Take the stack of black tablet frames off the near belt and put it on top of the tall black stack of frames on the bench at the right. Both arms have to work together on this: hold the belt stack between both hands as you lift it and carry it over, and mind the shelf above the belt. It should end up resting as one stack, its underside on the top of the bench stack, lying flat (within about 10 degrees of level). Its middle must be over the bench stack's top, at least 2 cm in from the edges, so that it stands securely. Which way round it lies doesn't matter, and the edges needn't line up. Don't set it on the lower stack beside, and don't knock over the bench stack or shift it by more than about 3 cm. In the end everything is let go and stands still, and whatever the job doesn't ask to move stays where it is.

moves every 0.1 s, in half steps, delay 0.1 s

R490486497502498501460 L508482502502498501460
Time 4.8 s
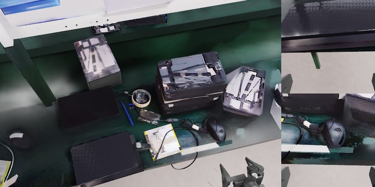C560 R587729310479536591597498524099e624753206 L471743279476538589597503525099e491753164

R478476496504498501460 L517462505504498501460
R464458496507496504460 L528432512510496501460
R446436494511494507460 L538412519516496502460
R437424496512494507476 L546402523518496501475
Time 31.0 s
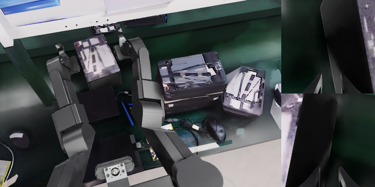C560 R470738442449580532580529552022e515719352 L425736422519584551592466521023e435724325

L497506497
L498504499
hold
hold
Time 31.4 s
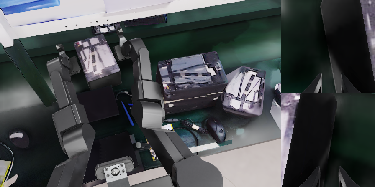C560 R470738442449580532580529552023e515719352 L425737421519584550592466521023e435724325

hold
R485500494 L509502505
R468500487499498502500 L528502510501502498500
R449498481501492504500 L547500516503506497500
R449500481501492504500e483502495 L544498513503506497500e497498503
R447500481501492504500 L554498516503508497500e493494504
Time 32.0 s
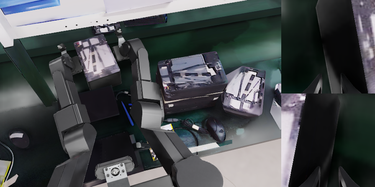C560 R468738441449580532580530552022e514719352 L427737423520583552591464522023e435724325

R440498476501490504500 L563496520503512503500
R427496471500488506500 L577494522502512499500
R416494467502486507500 L589492524504514495500
R405494462502484507500 L597490524504516495500e515484513
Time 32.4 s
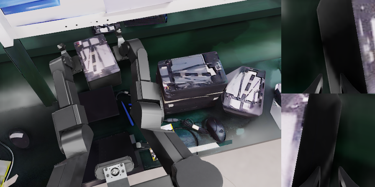C560 R468738441448579533580531552022e514719352 L426737424519583553591465522022e432724325

R398492456500482506500 L616486525506520495500e517482513
R393490453500482508500e468498489 L620486524504524499500
R385490450500480508500e468498489 L617486521504522493500
R385490450503476505500 L613484518504522493500
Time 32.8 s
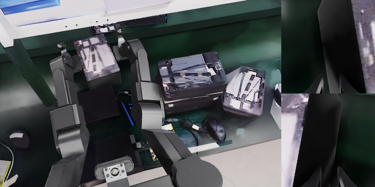C560 R469738442448578534581532550021e515720352 L427737426519582555591465522020e428722325

R369486443502474507500e455494489 L610484516502520494500
R375488444500476508500e461494491 L612482516504520495500e519482514
R378488446500474506500 L616480517504520493500e514482515
R380486446500474506505 L614478515505522497505
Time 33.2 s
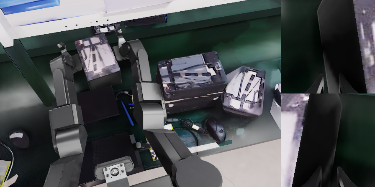C560 R468738442448578535581531550019e517720352 L427737426519582554591464522019e426722325

R378486446500474508505 L614476515506522493505
R378484446499474510505 L614472515506522493505
R378484446499474510505 L614474515506522493505
R376484445500474508505e458490494 L614474515506522493505e531488515
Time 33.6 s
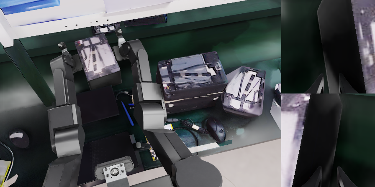C560 R468738442448578535580531551019e518720353 L427737426519582554591465522019e424721325

R376484445500476508505e458490494 L616474515506522493505e531488515
R376484445500476506505 L616474517507522496505
R376484445500476508505 L618472516506520493505
R376484445500476508505 L618474516506520493505
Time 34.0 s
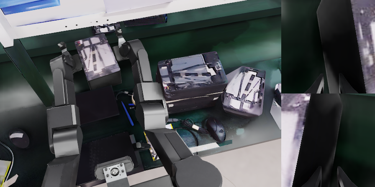C560 R468738442448578535580531551019e519720353 L427737426519582554591464521019e423721325

R376484445500476508505 L618474516506520493505
R376484445500476508505 L618472516506520493505
R376484445500476508505 L618474516506520493505
R376484445500476508505 L618474516506522493505
R376484445499476510505 L618474516508522494505
R378484446500476508505 L618474516508520494505
R378470446500476508505e447478489 L618460516506520493505e547476516
R378456446500476508505e447464489 L618446516506522493505e547462516
R378442446499476510505e447450489 L618432516508522494505e547448516
R378428446499476510505e446438491 L618418516508522494505e547438516
R376414445499476510505e446426491 L618406516506520493505e547426518
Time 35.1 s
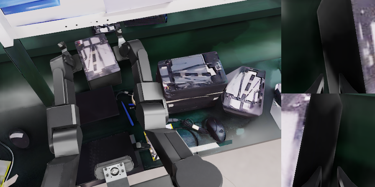C560 R468738442448578535580530551019e519719353 L427737426519583553591465522019e423719325

R375400449499476510505e444416492 L618392518508520494505e547416518
R376388453504476509505e444406492 L617380520510522493505e549408518
R377374458507476512505e444398492 L619366522512522493505e549402518
R374362461509476513505e442390491 L617352526517522492505e551394519
